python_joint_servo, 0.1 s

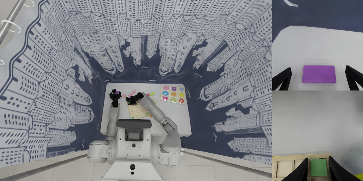R joints -22 -19 47 85 14 -20 71, 465 91 27, -21 65 -73, 97 23 -7, 32. L joints -8 3 -2 -99 10 31 -14, 592 255 43, 85 15 -51, 18 -98 0, 84. Camera 77 -16 1393, 37 2 -93, 3 -100 -1
right.servo_j([-0.386, -0.340, 0.815, 1.477, 0.236, -0.349, 1.240])
right.gripper.move(0.032)
left.servo_j([-0.142, 0.056, -0.027, -1.730, 0.175, 0.535, -0.246])
left.gripper.move(0.084)

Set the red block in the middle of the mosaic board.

right.servo_j([-0.374, -0.374, 0.783, 1.530, 0.232, -0.399, 1.236])
right.gripper.move(0.035)
left.servo_j([-0.143, 0.055, -0.030, -1.729, 0.173, 0.528, -0.247])
left.gripper.move(0.085)
